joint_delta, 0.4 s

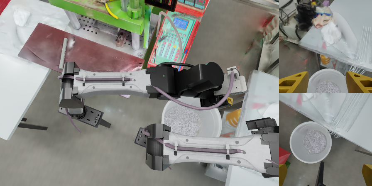R joints -72 77 97 -83 -5 -11, 101 -464 306, 23 -41 -89, -86 -50 1, 94. L joints -67 107 105 -23 0 0, 217 -320 318, 35 -83 -43, -92 -39 -1, 43. Camera -20 -116 827, 25 10 -96, 36 -93 0

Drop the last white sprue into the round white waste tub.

L501475482494503497501
